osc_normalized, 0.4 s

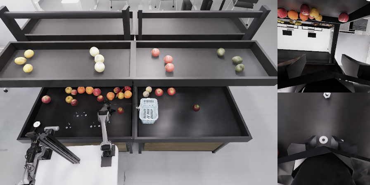R 437 -261 32, -2 0 -100, -9 100 0, 32. L 182 312 276, 99 8 -15, -9 99 -9, 86. Camera -445 -565 1627, 60 -2 -80, -4 -100 0

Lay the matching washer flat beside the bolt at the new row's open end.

[0.000, 0.002, -0.008, 0.000, 0.000, 0.000, 0.22, 0.000, 0.000, 0.000, 0.000, 0.000, 0.000, -1.00]
